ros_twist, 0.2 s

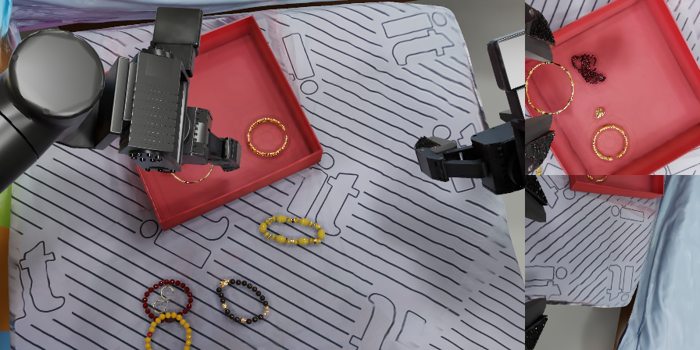R 410 -248 173, 58 1 -82, 15 -98 9, 82. L 456 83 91, 13 -6 -99, -26 -96 2, 60. Camera 160 40 869, 31 -6 -95, -18 -98 0

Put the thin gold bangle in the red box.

right_twist: {linear: {x: 0.000, y: 0.000, z: 0.000}, angular: {x: 0.00, y: 0.00, z: 0.00}}
right_gripper: {position: 0.082}
left_twist: {linear: {x: 0.227, y: -0.078, z: -0.064}, angular: {x: -0.05, y: -0.17, z: 0.14}}
left_gripper: {position: 0.053}
